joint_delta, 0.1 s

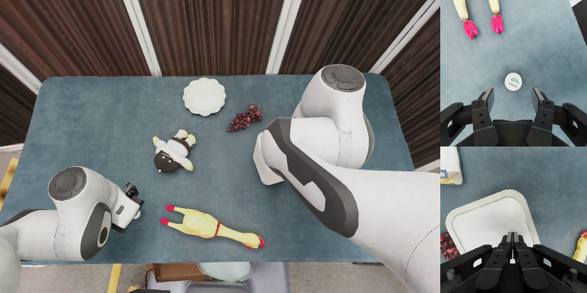R joints 1 -3 3 -138 0 135 50, 481 -215 201, -1 0 -100, -100 3 1, 1. L joints -5 -7 9 -169 3 163 73, 328 265 76, 1 0 -100, -89 46 -1, 52. Camera 210 -27 872, 39 2 -92, 3 -100 -1

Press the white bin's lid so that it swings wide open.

R500505500492500517500499 L500500500500500500500501
